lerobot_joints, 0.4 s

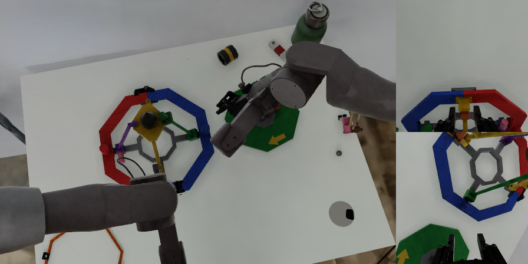R joints 105 42 -122 -97 23 4 46, 447 -97 116, 14 36 -92, 77 55 33, 37. L joints -104 28 125 -120 17 6 -60, 332 73 58, 25 -1 -97, 1 100 -1, 28. Camera 156 33 960, 31 -6 -95, -21 -98 0
{"right_j1.pos": 105.3, "right_j2.pos": 42.1, "right_j3.pos": -122.0, "right_j4.pos": -97.5, "right_j5.pos": 22.6, "right_j6.pos": 3.8, "right_j7.pos": 46.2, "right_grip.pos": 52, "left_j1.pos": -103.9, "left_j2.pos": 27.9, "left_j3.pos": 124.8, "left_j4.pos": -119.8, "left_j5.pos": 17.4, "left_j6.pos": 5.5, "left_j7.pos": -59.7, "left_grip.pos": 40}

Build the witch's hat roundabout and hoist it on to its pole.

{"right_j1.pos": 105.3, "right_j2.pos": 42.1, "right_j3.pos": -122.0, "right_j4.pos": -97.5, "right_j5.pos": 22.6, "right_j6.pos": 3.8, "right_j7.pos": 46.2, "right_grip.pos": 53, "left_j1.pos": -108.7, "left_j2.pos": 28.7, "left_j3.pos": 124.3, "left_j4.pos": -122.6, "left_j5.pos": 13.6, "left_j6.pos": 5.2, "left_j7.pos": -60.4, "left_grip.pos": 42}
